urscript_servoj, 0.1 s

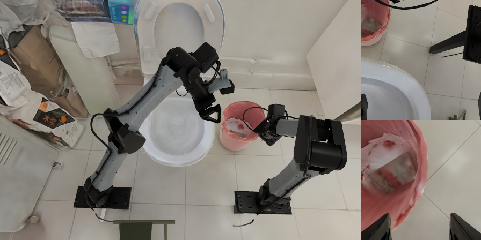R joints -9 102 39 -8 6 37, 309 -378 337, 29 -16 -94, -71 -70 -10, 51. L joints -46 132 152 -91 31 22, 268 -92 627, -18 -55 -82, -92 -19 33, 97. Camera -90 17 1245, 45 0 -89, 3 -100 1
servoj([-0.1577, 1.7835, 0.6793, -0.1428, 0.1107, 0.6396]) # right
rq_move(121) # right
servoj([-0.8106, 2.3092, 2.6512, -1.5946, 0.5340, 0.3800]) # left
rq_move(2) # left

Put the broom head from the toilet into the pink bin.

halt
